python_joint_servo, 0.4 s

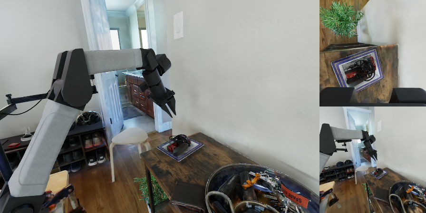R joints 22 127 127 -65 1 -67, 491 152 180, 41 15 -90, 91 -5 40, 15. Camera 194 -357 410, 41 86 -31, 89 -45 -8
arm.servo_j([0.383, 2.212, 2.213, -1.127, 0.012, -1.168])
arm.gripper.move(0.015)

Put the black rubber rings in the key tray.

arm.servo_j([0.387, 2.210, 2.208, -1.148, 0.028, -1.156])
arm.gripper.move(0.016)
